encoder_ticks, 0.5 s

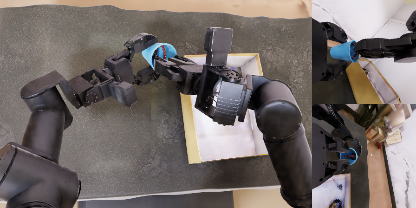R joints -7 -5 26 -115 -56 57 -48, 444 32 182, 64 30 -71, 16 -95 -26, 25. L joints -29 18 -32 -30 -34 -62 -5, 491 39 134, 52 -85 -13, -65 -29 -71, 63. Camera 151 200 856, 25 -19 -95, -5 -98 18
1974,1987,2347,736,1411,2701,1505,25,1719,2251,1687,1704,1659,1338,1996,63

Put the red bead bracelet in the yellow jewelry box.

1934,1950,2395,782,1374,2638,1492,0,1719,2252,1687,1705,1659,1338,1996,51
